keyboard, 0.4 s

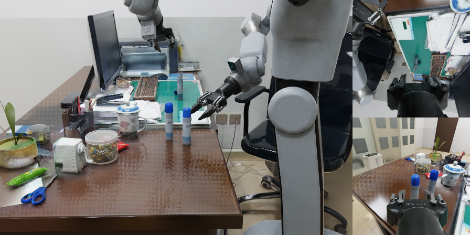R 61 392 1113, -74 42 -53, -58 -1 81, 55. L -37 198 1286, 21 63 75, -98 14 16, 46. Camera 488, 0 34 94, 100 1 0

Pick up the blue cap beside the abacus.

R> d4 r44 w15 i2 q2 l2 x7 L> d1 r5 w16 i1 q1 l4
